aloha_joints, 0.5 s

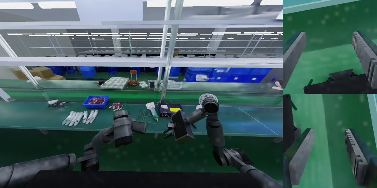R joints 144 -80 -102 -100 60 126 -32, 431 -149 135, 10 49 -87, 99 -16 3, 28. L joints -123 -115 161 -109 -3 131 -63, 453 49 145, 40 -9 -91, -21 -98 0, 41. Torso joints 533. Base. Camera 138 2 638, 84 1 -54, 1 -100 0
[-2.146, -2.007, 2.802, -1.910, -0.049, 2.289, -1.107, 0.45, 2.507, -1.401, -1.781, -1.754, 1.047, 2.199, -0.566, 0.30, 0.533, 0.000, 0.000, 0.000]

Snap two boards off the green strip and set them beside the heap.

[-2.146, -2.007, 2.802, -1.910, -0.049, 2.289, -1.107, 0.44, 2.507, -1.401, -1.781, -1.754, 1.047, 2.199, -0.566, 0.30, 0.533, 0.024, -0.006, 0.000]
